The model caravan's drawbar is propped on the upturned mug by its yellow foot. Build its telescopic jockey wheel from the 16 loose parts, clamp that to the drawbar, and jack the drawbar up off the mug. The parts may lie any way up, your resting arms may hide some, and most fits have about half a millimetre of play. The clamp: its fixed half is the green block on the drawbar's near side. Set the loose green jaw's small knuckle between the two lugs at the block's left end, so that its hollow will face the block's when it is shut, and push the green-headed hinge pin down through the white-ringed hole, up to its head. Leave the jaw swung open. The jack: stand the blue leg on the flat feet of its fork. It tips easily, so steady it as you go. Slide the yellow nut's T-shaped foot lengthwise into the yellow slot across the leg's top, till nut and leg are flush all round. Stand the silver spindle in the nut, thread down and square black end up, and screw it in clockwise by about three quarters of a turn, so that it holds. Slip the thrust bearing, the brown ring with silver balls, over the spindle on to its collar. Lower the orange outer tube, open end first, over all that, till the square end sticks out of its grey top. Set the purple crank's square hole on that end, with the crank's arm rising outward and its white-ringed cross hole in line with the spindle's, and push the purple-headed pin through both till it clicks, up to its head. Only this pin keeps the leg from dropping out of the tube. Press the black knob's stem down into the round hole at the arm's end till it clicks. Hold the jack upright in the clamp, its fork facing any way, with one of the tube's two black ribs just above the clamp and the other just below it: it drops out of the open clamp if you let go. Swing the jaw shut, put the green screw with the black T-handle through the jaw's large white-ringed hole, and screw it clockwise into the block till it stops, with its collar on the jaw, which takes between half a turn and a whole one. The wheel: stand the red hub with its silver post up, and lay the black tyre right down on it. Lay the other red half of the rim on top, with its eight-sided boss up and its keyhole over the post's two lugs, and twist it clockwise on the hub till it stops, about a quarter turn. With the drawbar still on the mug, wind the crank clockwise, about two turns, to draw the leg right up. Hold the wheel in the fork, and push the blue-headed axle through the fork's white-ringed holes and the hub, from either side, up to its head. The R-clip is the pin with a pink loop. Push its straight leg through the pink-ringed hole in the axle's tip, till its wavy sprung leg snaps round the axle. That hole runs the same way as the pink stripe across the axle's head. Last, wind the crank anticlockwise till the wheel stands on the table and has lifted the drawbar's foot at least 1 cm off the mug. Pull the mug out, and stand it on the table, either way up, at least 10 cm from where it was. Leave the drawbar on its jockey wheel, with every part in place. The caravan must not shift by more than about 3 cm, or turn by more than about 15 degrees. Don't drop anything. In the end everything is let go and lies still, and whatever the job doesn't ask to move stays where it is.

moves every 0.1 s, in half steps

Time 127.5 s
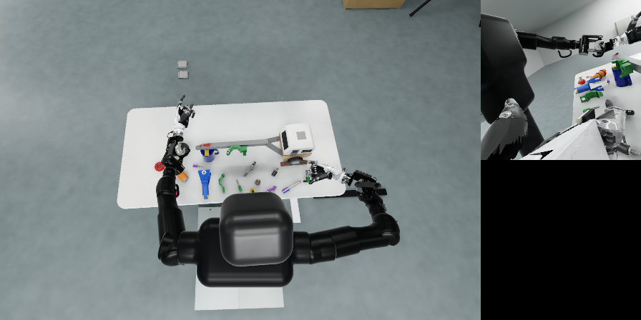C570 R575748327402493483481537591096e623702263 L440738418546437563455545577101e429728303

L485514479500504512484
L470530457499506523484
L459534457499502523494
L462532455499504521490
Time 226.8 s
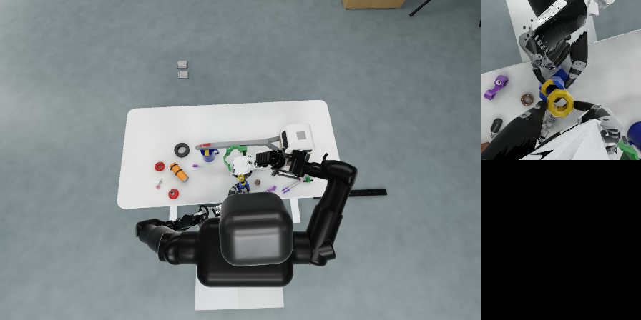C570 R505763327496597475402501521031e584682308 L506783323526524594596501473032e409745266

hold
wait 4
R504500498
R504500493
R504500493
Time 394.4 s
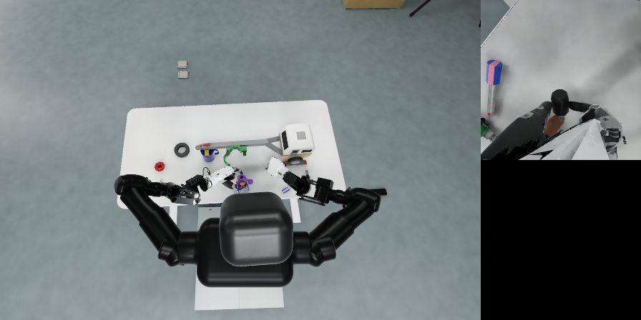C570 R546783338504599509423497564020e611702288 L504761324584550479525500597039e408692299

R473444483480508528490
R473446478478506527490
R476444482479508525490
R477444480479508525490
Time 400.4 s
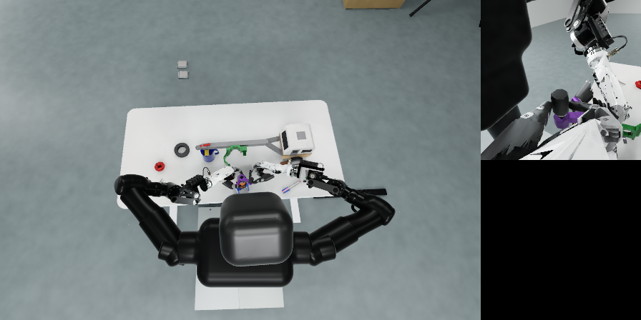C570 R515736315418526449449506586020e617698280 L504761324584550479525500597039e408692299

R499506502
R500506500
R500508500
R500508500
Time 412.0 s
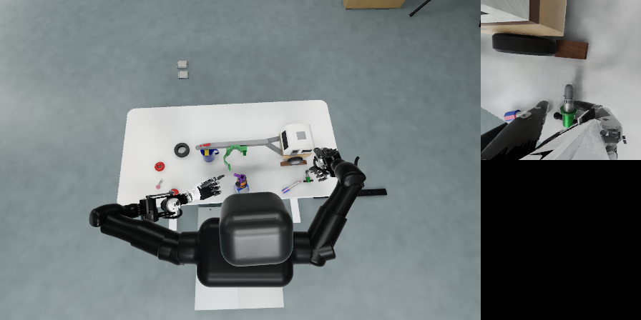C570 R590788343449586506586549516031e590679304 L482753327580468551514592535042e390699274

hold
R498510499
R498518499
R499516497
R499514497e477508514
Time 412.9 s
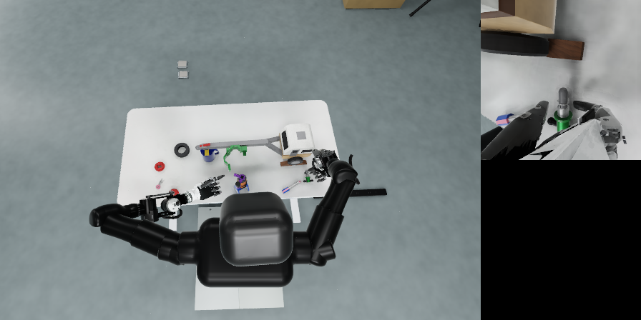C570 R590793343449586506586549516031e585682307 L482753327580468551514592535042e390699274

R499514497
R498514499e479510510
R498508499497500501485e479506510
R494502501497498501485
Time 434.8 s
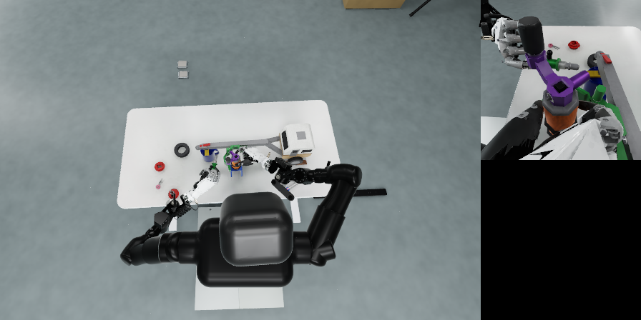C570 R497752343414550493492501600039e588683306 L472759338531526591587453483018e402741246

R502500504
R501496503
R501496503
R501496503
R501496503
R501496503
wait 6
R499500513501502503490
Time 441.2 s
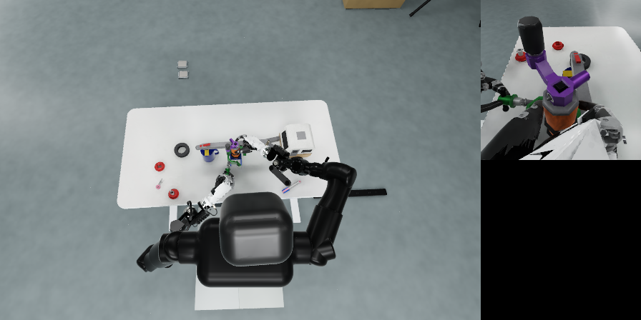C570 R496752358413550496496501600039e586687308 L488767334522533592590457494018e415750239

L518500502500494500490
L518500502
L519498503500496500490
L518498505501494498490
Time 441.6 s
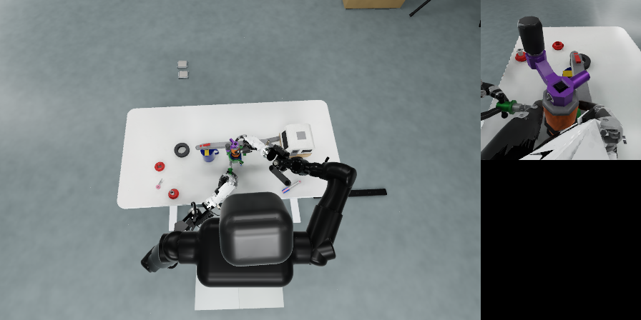C570 R496752358413550496496501600039e586687308 L492767334518532593590457497018e419753238

L518498505501494498490
L517500506500494500490
L516500508
L516498508498496499490
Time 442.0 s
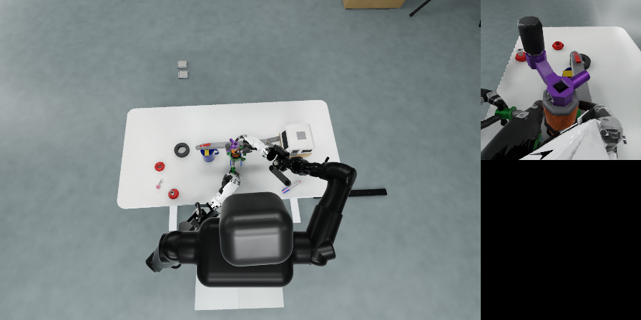C570 R496752358413550496496501600039e586687308 L495767336515533593590457501018e422755238

L515498510500494500490
L510498506
L508498505
L507500507
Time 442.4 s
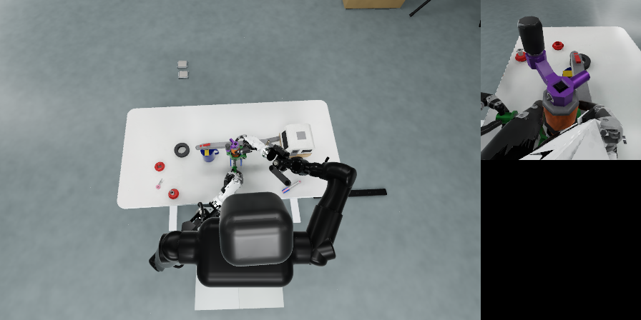C570 R496752358413550496496501600039e586687308 L497767337513533594590457503018e425756239

L507500507500498500490
L507500507
L508500505500496500490e498502515
L507498507e495502518
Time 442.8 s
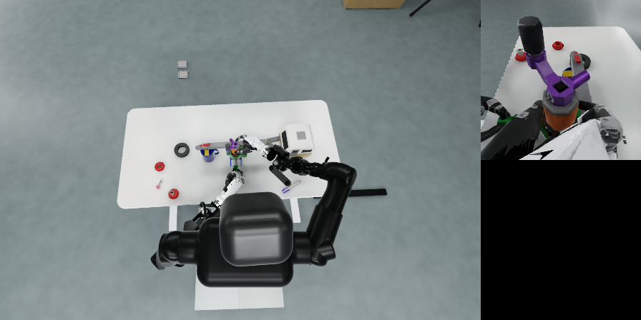C570 R496752358413550496496501600039e586687308 L499767338511533594590457505018e426757240

L506498506
L505500508502498501490
L504500505
L503498502
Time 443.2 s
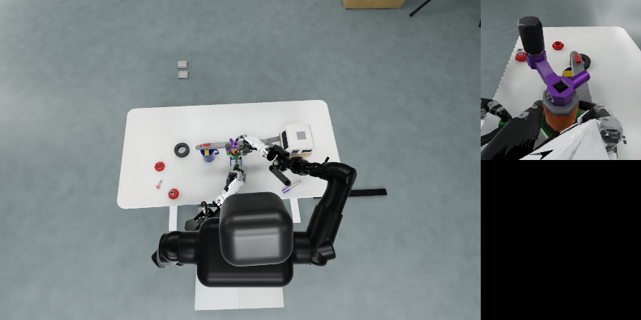C570 R496752358413550496496501600039e586687308 L500767339510532594590457505018e426757242

hold
hold
L500498496
L500498488
L514498492500500493490
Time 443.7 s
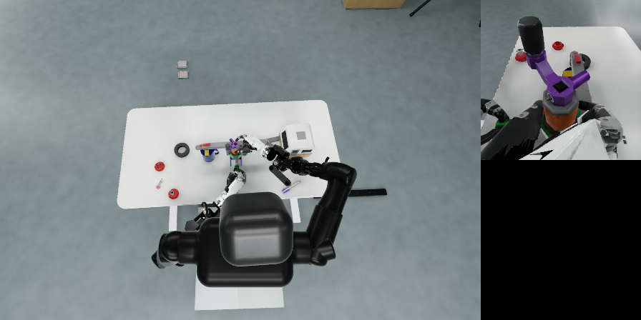C570 R496752358413550496496501600039e586687308 L500767338510532594590457505018e427757241

L528500501499498487490
L535500508499498483490
L534498510501500484490e521510527
L523500505499500490490e504504527
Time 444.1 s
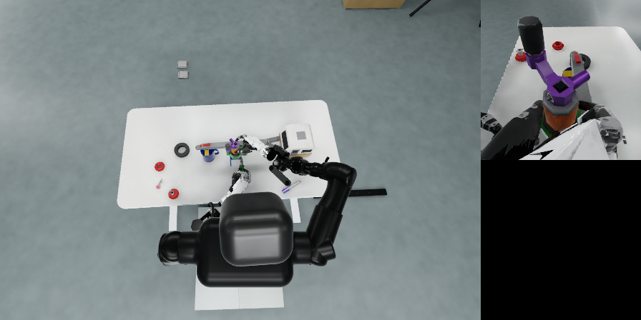C570 R496752358413550496496501600039e586687308 L506767338512531594585447506018e432759244

L517498506501500491490
L519498507501500491490
L522498507501500491490
L517498504500500493490
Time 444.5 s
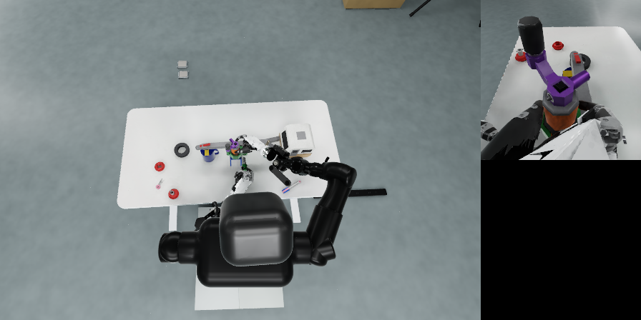C570 R496752358413550496496501600039e586687308 L510767340514530594582443506018e434760247

L507500507
L501498513e493500522
L499498509e489498521
L498498511
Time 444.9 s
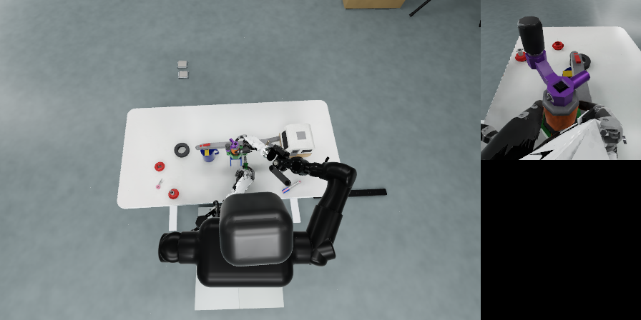C570 R496752358413550496496501600039e586687308 L511767341514530594581441507018e434760249

L497500512
L498500511
L500502504
hold
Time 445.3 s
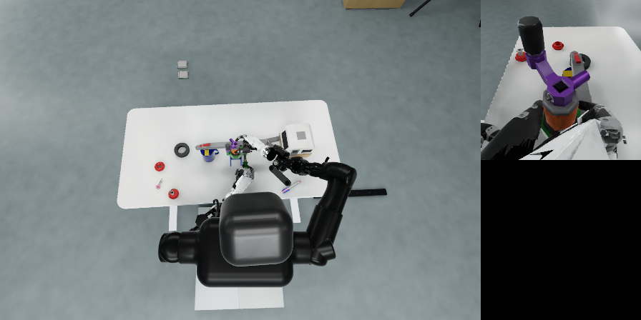C570 R496752358413550496496501600039e586687308 L510767343514530594581442506018e434760250

hold
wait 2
L500500504
L499500509
L498500511
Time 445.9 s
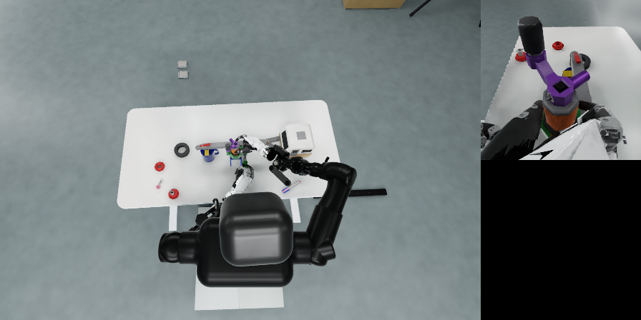C570 R496752358413550496496501600039e586687308 L510767343514530594581442506018e434760251

L499498509
L499498509
L501500510
L501500510
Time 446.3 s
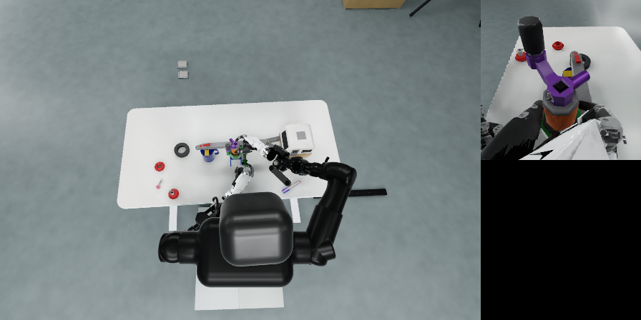C570 R496752358413550496496501600039e586687308 L510767345514530594581442506018e434760253

L501500510
L500498512e495498518
L500498512e494498520
L498498511
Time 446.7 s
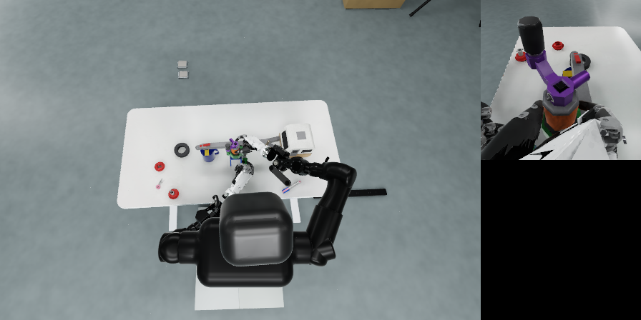C570 R496752358413550496496501600039e586687308 L510767348514530594581441507018e434760255

L498500511
L498500511
L496500510
L497502508
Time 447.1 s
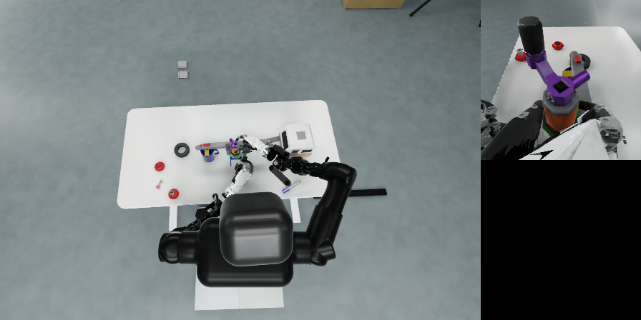C570 R496752358413550496496501600039e586687308 L509767349514530594581442506018e434760257

L500504507
L502502504
L503500502
L502498504
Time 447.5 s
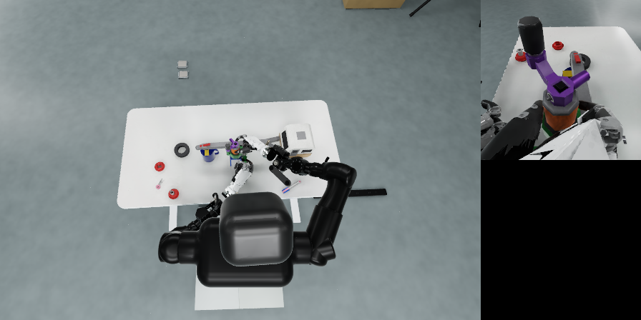C570 R496752358413550496496501600039e586687308 L509767350514530594581442507018e434760257

L502496504
L500498504
L498498503
L498500503
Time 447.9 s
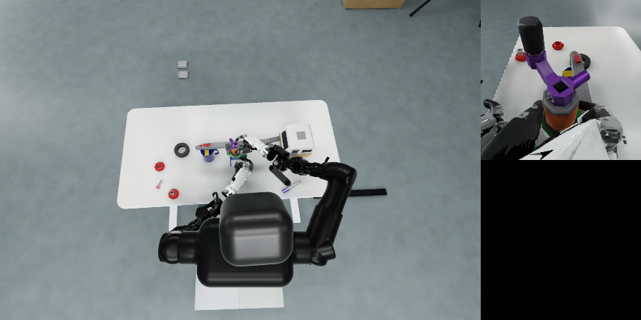C570 R496752358413550496496501600039e586687308 L509767351514530594581442507018e434760258

L501502503
hold
Le495498508
Le495498508
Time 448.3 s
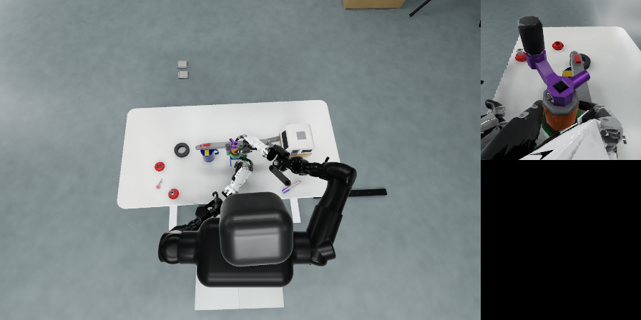C570 R496752358413550496496501600039e586687308 L509767351514531594581441507018e434760258

hold
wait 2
L499500502
L498498503
L500500504
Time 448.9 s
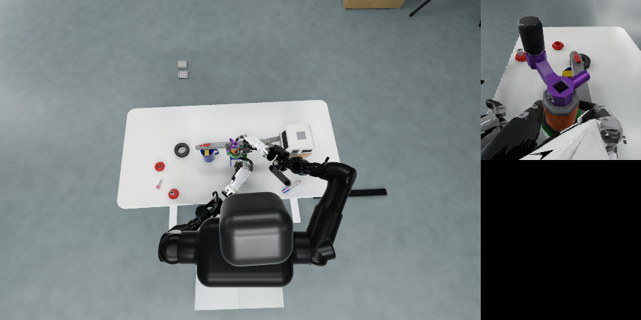C570 R496752358413550496496501600039e586687308 L509767352514530594581442506018e434760259

L502504504
L502502504
L504500505
L502498504
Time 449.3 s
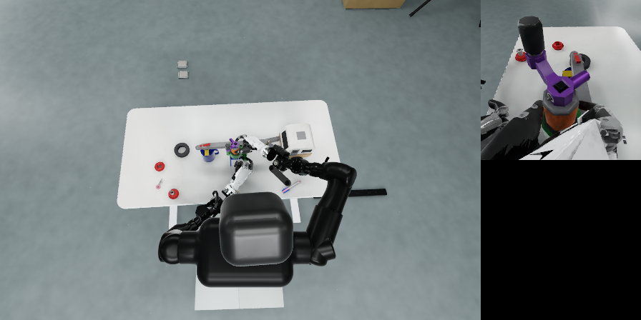C570 R496752358413550496496501600039e586687308 L509767353514530594581442506018e434760260

L501498503
hold
L499500502
L498502503
L500502504
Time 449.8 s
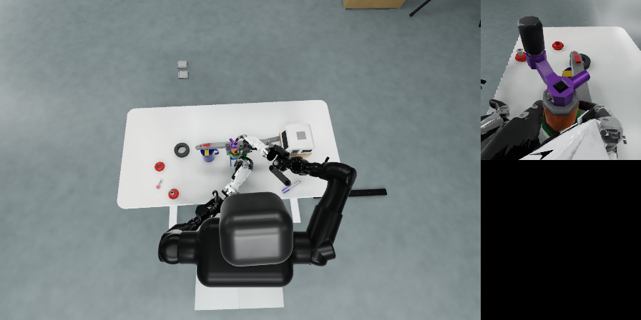C570 R496752358413550496496501600039e586687308 L509767353514530594581441506018e434759260

hold
L501500503
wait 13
L500500504499498516490
L500500504497498531490
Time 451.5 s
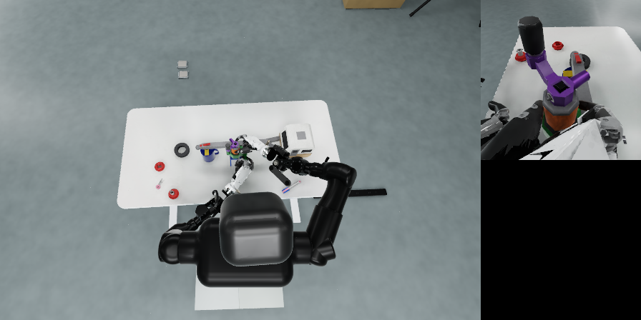C570 R496752358413550496496501600039e586687308 L510767353512532594585448507018e433759261

L501500503498500537490
L498500503498500537490
L498500503497500538490e471484534
L500500504497500538490e474482540
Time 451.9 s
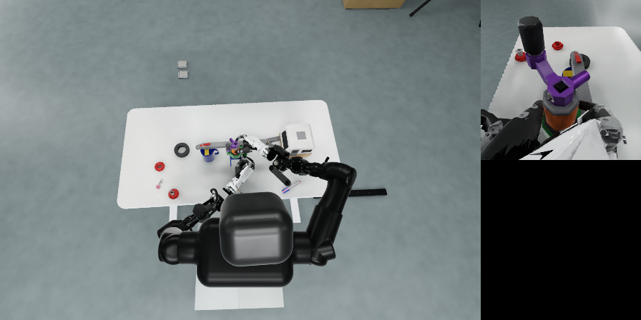C570 R496752358413550496496501600039e586687308 L510767353502535593596472508018e429757265

L500500504497502538490
L498500503497500538490
L498500503498500537490
L500498504498500537490
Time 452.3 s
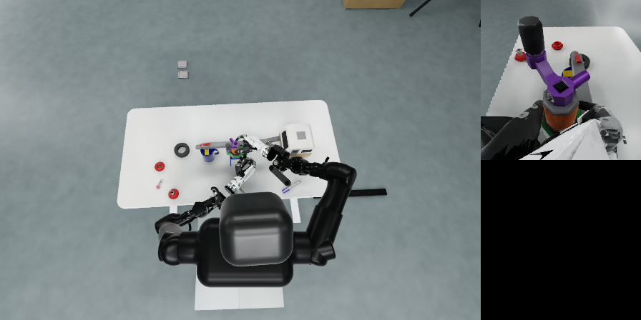C570 R496752358413550496496501600039e586687308 L509768353493537593600499508018e427754272

L498498503497500538490
L498498503497500538490
L498498503498500537490
L500498504498500537490e510466563
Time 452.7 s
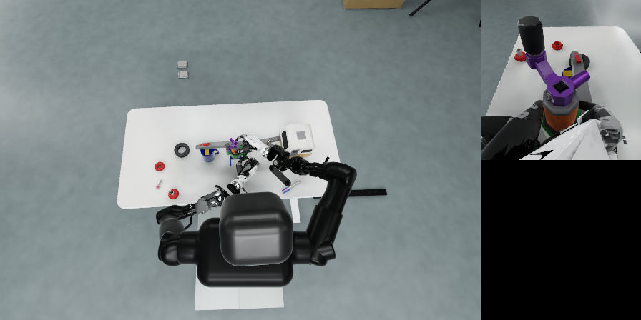C570 R497752358413550496496501600039e586687308 L509768353484536592597523507018e428751280

L501498503498500537490e514458571
L500496504499500539490
L499498502498500537490
L500494504500502540490
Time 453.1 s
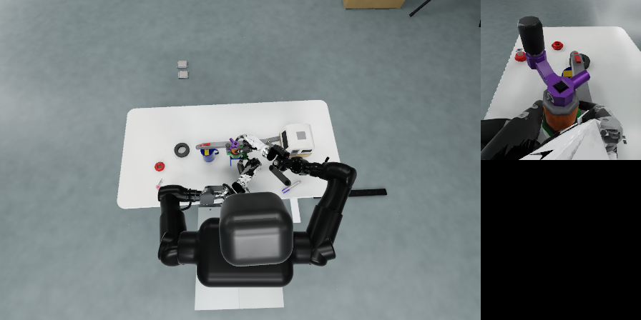C570 R497752358413550496496501600039e586687308 L509768354474533591587549508018e433732302

L500494504499502542490e569356589
L502494504499502542490
L501494503501502524490
L501494503502502508490
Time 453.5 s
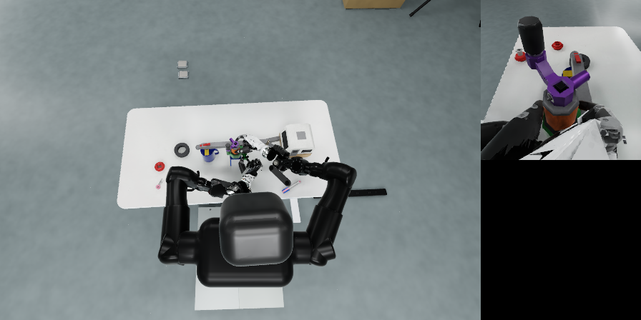C570 R496752358413550496496501600039e586687308 L508769354468527591574567506018e444711313

hold
hold
hold
L502498501500500500520
L502498501500500500520
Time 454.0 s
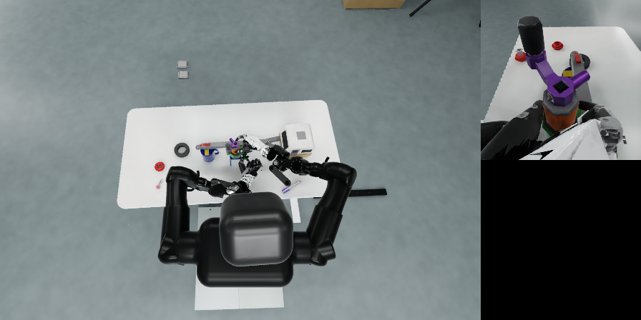C570 R496752358413550496496501600039e586687308 L508768354468527591574567506022e444711313

L502498501500500500515
L500502500500500500505
hold
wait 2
L500502500512508496500
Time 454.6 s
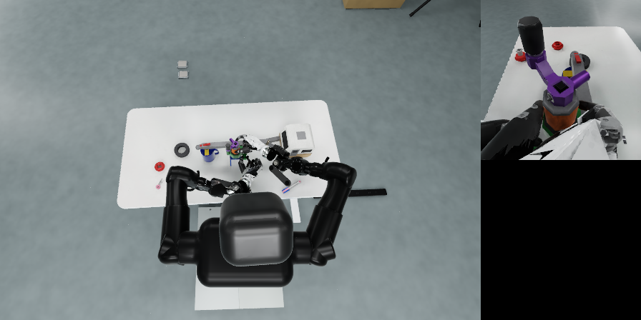C570 R496752358413550496496501600039e586687308 L509768354469525592575566507029e444712313

L500502500525516490500
L493508496528518489500
L492508497528516489500e459550479
L491510499528516489500e455556474
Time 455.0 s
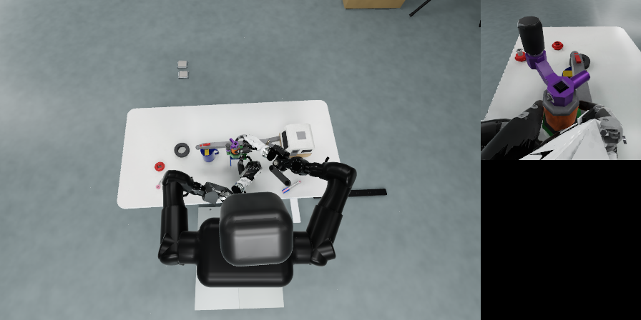C570 R496752358413550496496501600039e586687308 L510766355484505599581558510029e438719310

L489516498525516490500
L489514498527516491500
L490510501528516489500e458556459
L490512501527516491500e457562451
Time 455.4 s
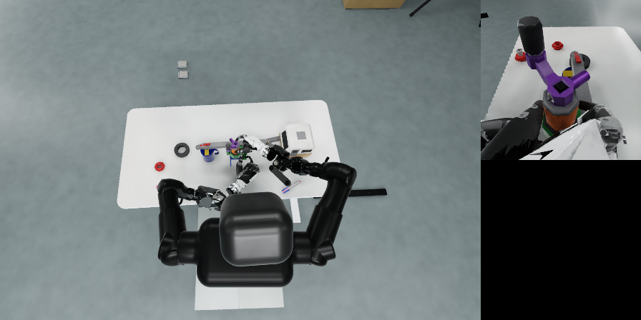C570 R496752358413550496496501600039e586687308 L510766355496487599586549510029e431727305

L485518502527516491500
L490514501527516491500
L492512502527516491500
L494510501528516489500e499556450
